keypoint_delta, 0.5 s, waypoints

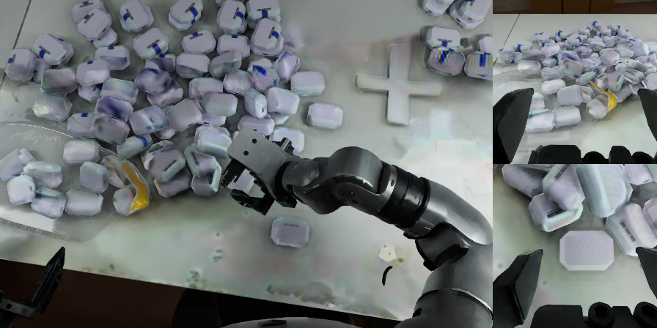R 3 670 188, -50 81 32, 53 0 85, 75. L -266 551 61, 28 27 92, 96 -3 -28, 81. Camera 732, 0 96 29, 100 0 0

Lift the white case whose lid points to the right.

R501545501505500507495500492
